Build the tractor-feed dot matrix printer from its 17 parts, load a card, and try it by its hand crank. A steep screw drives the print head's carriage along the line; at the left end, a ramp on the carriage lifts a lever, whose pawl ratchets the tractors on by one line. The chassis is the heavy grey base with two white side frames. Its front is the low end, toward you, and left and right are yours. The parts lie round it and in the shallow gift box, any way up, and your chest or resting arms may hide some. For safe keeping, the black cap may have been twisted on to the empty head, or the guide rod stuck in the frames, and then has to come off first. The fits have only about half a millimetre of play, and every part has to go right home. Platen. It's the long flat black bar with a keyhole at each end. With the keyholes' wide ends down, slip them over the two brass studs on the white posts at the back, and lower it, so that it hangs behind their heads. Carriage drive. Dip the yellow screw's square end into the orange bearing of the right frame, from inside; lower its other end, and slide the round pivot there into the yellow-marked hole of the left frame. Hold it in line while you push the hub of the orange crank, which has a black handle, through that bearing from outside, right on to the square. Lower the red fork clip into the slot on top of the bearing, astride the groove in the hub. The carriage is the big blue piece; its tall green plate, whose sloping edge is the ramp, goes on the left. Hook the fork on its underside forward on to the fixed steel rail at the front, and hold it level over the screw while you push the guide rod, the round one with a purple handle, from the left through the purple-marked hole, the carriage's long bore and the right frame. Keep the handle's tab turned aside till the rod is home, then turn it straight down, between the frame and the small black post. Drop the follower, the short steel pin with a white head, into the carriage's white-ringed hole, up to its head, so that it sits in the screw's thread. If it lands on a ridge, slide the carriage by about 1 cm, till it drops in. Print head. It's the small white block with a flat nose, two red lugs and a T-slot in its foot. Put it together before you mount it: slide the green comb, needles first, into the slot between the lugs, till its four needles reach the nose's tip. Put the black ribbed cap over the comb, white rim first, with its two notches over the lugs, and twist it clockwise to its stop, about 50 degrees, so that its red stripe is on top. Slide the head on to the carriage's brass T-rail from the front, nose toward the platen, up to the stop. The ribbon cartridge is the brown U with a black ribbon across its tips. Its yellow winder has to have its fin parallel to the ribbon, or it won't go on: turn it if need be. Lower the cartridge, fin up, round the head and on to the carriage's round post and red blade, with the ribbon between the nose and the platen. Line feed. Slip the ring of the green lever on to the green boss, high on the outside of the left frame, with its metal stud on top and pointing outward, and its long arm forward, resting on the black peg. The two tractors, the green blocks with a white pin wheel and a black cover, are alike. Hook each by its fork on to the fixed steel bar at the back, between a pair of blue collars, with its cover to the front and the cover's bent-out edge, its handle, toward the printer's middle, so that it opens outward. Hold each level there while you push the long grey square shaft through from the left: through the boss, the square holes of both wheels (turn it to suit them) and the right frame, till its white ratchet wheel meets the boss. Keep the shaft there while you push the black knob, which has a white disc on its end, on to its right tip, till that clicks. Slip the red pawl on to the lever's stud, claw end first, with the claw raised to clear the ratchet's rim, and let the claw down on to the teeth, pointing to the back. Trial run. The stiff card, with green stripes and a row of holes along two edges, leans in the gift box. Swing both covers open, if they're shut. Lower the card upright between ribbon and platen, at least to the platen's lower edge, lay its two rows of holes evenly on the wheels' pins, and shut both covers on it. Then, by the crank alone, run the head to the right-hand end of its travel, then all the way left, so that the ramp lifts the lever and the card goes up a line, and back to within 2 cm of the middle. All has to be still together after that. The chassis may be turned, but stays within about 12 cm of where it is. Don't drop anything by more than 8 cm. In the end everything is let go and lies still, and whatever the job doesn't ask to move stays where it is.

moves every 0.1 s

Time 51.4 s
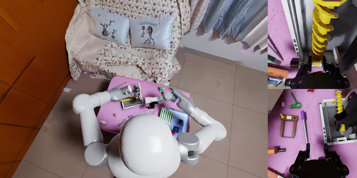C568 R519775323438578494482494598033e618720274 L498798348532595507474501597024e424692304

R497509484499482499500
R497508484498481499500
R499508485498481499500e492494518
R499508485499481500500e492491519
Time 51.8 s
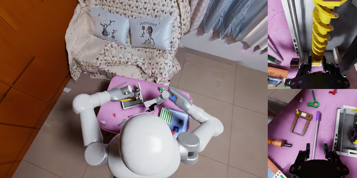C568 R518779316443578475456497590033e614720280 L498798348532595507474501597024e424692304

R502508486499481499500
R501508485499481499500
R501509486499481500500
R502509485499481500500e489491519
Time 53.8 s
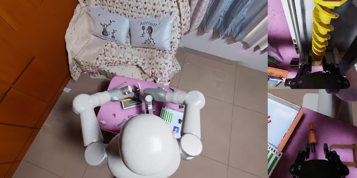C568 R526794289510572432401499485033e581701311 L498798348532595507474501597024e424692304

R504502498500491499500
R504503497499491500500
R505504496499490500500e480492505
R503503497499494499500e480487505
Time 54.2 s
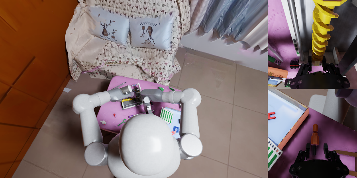C568 R528795287518571432404499473033e574699313 L498798348532595507474501597024e424692304

R502500501
R501500502
hold
hold
R501506498500501500500
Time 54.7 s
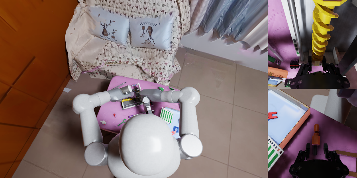C568 R528795288519571433404500472033e572697314 L498798348532595507474501597024e424692304

R502511496500503500500
R504517492500504499500
R504519491500504499500e497504500
R503515492500503500500e496502500
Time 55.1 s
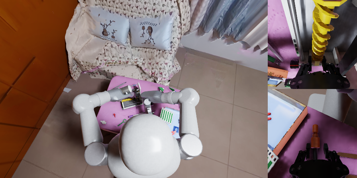C568 R529802285516571432403500477033e572700313 L498798348532595507474501597024e424692304

R504511495
R502510495
R502509494
R502508495499501499500
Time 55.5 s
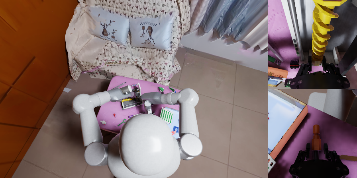C568 R529805283516572432403500477033e572701313 L498798348532595507474501597024e424692304

R501506496
R501506496
R501506497
R501507496
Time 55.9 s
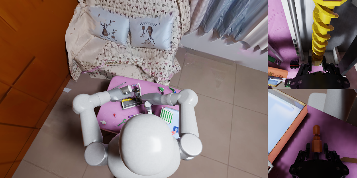C568 R530807282516571431402500478033e572703313 L498798348532595507474501597024e424692304

R501505497
R501502498
hold
R500501500501500500467
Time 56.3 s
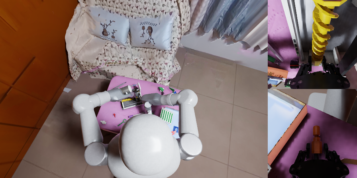C568 R530808281516571432402500478028e572704313 L498798348532595507474501597024e424692304

R500501500501500500467
R500500500500500500478
R500500500500501500477
R500500500500501500477
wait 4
R500491500 L501506500
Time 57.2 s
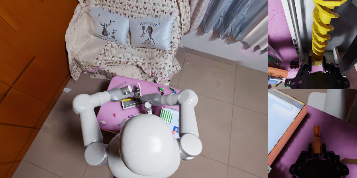C568 R530808281515571432402501479024e572703313 L498798348532595507474501597024e424693304

R500482501 L503511501501500499490
R498478510501503501490 L505514501
R496478517501507502490 L505515501
R495486528502512503490 L503509500
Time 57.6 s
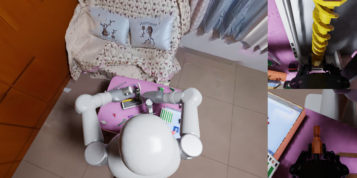C568 R529800285509572431401499486024e576698313 L500803348532594508474501597024e426696304

R493493535502516503490 L501504500
R496498524501511502490
R496498524501511502490
R493497530501515503490
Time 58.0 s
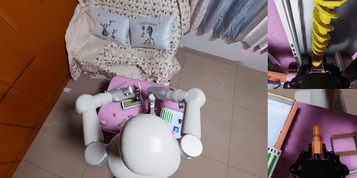C568 R527799296494573432400496505024e580696313 L500804349532594508474501597024e427696304

R496498526501511503490
R496497525501511503490
R494495531501515503490
R497497525501511502490
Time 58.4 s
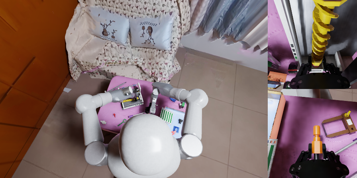C568 R525797308479573435403492523024e583696312 L500804349532594508474501597024e427696304

R497496525501511502490
R495494531500515503490
R499496526500512502490
R501496525500512501490
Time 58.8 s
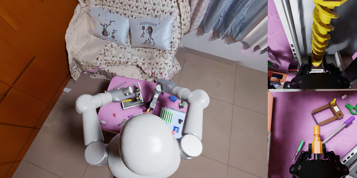C568 R524795318465573440409489539024e585697311 L500804349532594508474501597024e427696304

R499493530500515501490
R501495524500511501490
R503496524499512501490
R503495530499516501490
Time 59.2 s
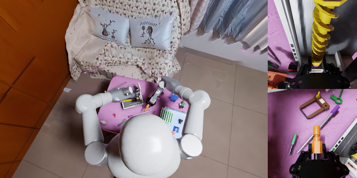C568 R524793329453571448418488557024e587698310 L500804349532594508474501597024e427696304

R508498535499519500490
R509500533498519500490
R512505530497518499490
R512507528497518498490
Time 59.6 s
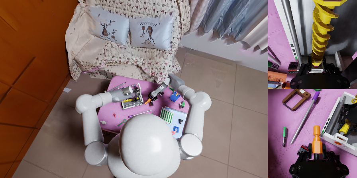C568 R528793342441570460437491577024e589700309 L500804349532594508474501597024e427696304

R510511525497519498490
R508513524497519498490
R505517521497517498490
R502516517497515499490
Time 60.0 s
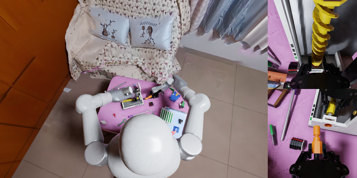C568 R531799351434570473458496591024e589704308 L500804349532594508474501597024e427696304

R499513511498511499490
R497511508498509499490
R493509506498507499490
R493508504499506500490
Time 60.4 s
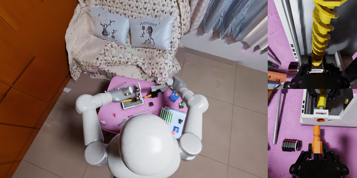C568 R530803355432571480470499595024e588707307 L500804349532594508474501597024e427696304

R494505504499505500490
R494503501
R492501499
R491501499
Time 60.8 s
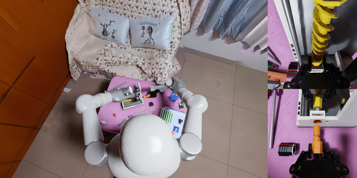C568 R528804355432571481474500596024e588708307 L500804349532594508474501597024e427696304

R492500498
R495500499
hold
hold
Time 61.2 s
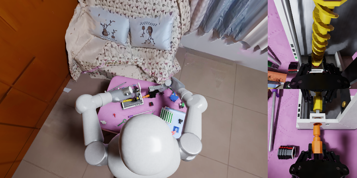C568 R526804355432571481474500596024e587708307 L500804348533594508474501597024e426696304

hold
L499499499
L498499499
L500500500500499498490
L502500502501499496490
L504501501502499494490
